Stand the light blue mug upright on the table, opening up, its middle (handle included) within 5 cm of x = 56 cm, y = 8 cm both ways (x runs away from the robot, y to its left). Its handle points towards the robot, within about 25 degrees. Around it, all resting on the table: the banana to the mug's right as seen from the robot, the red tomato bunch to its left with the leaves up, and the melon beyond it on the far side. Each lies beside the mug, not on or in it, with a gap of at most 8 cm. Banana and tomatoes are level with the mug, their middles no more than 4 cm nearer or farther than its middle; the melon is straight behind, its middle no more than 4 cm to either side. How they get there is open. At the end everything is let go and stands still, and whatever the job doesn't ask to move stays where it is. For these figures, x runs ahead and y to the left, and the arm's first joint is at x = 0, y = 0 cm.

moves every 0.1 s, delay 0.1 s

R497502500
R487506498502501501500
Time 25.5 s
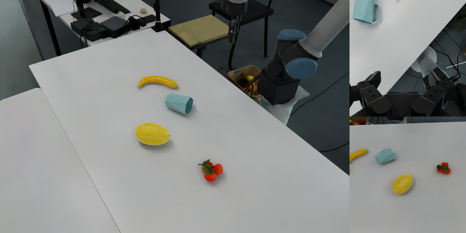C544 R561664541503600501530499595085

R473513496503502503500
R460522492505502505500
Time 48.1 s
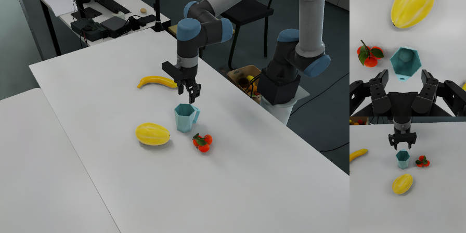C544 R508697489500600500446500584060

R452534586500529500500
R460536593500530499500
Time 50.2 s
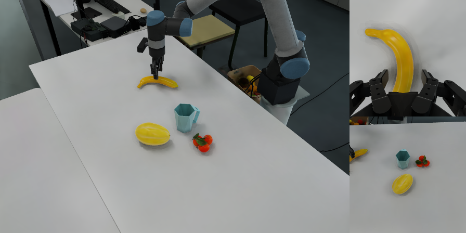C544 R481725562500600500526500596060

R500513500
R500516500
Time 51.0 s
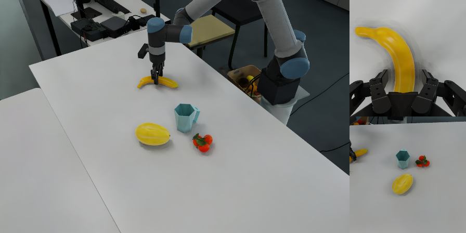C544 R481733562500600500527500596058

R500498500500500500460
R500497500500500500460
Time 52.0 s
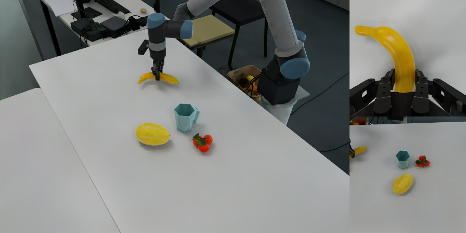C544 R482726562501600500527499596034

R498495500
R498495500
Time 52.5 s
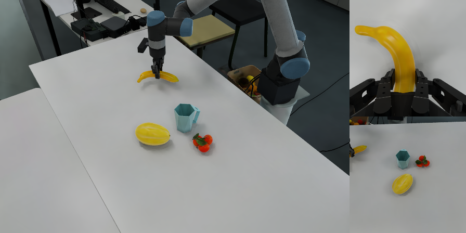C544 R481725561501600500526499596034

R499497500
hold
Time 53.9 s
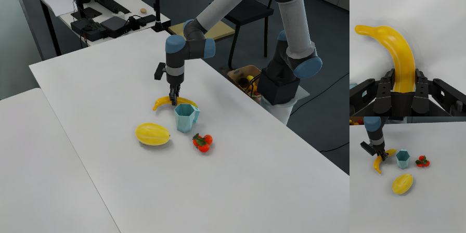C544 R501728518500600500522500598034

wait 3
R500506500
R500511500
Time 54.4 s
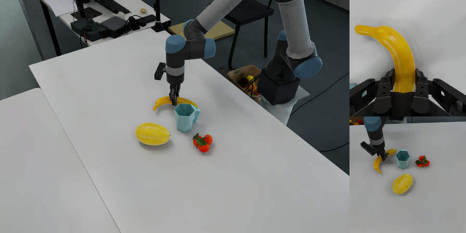C544 R501729518500600500522500598034

R501512500
R501510500
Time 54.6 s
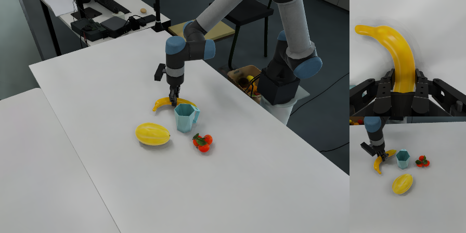C544 R501730518500600500522500598034

R501506500500500500519
R501505500500500500519
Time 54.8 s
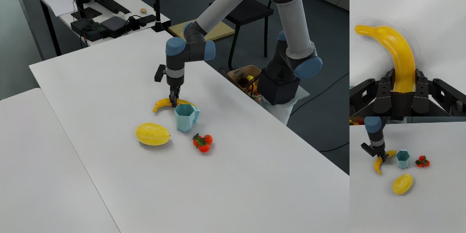C544 R501731518500600500522500598034

R501503500500500500519
R501502500500500499511
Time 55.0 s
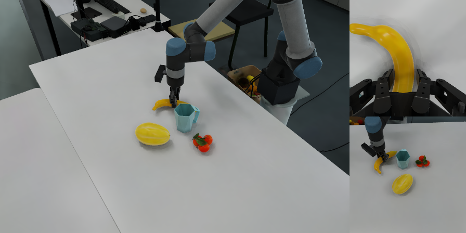C544 R501732518500600500522500598047

R501497500
R501492500
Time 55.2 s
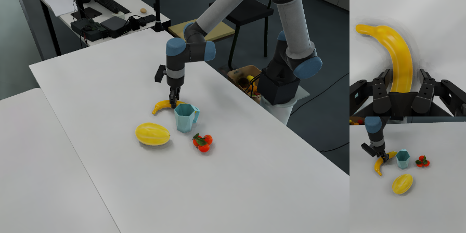C544 R501732518500600500522500598052

R500478501
R499466500
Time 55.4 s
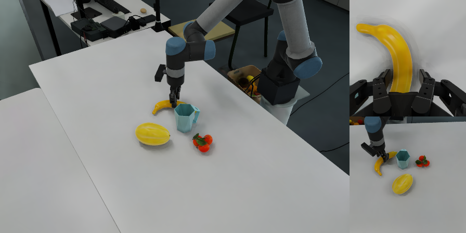C544 R502730518501600500522500598052

R499450500500500501533
R499442500500500501533
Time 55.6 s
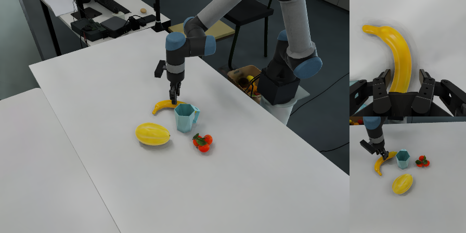C544 R502723518501600500522500598053

R499443500500500501531
R499449500500500500519
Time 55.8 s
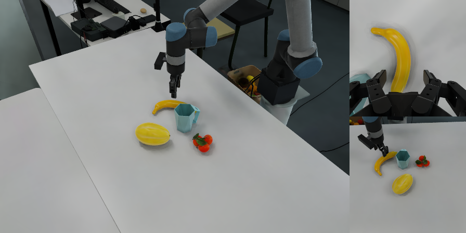C544 R502713518500600500522500598072

R499470500500500500507
R499486500
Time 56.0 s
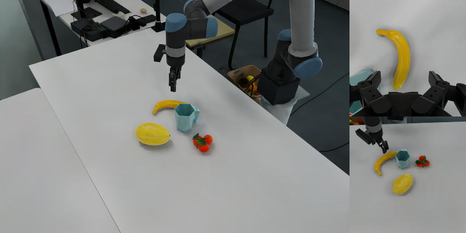C544 R502705518500600500522500598085

hold
hold
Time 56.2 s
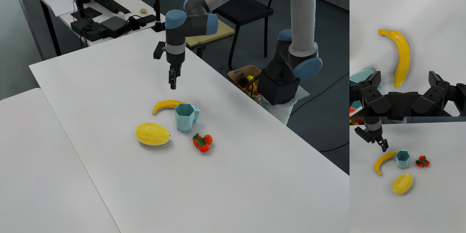C544 R502703518500600500522500598085

hold
hold
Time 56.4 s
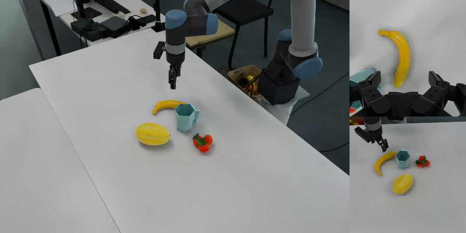C544 R502703518500600500522500598085

hold
hold
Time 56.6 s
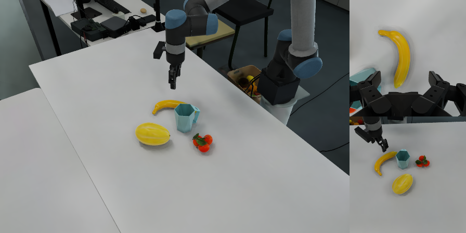C544 R502703518500600500522500598085

hold
hold
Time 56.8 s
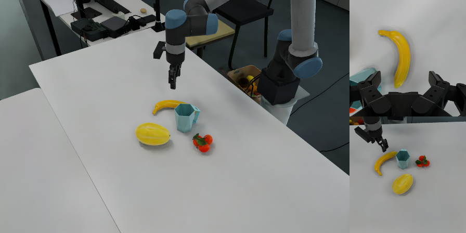C544 R502703518500600500522500598085

hold
hold
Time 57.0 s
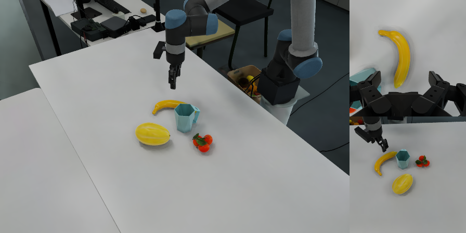C544 R502703518500600500522500598085

hold
hold
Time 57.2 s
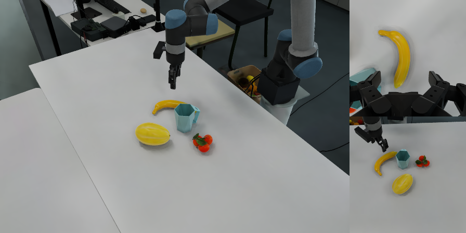C544 R502703518500600500522500598085

done
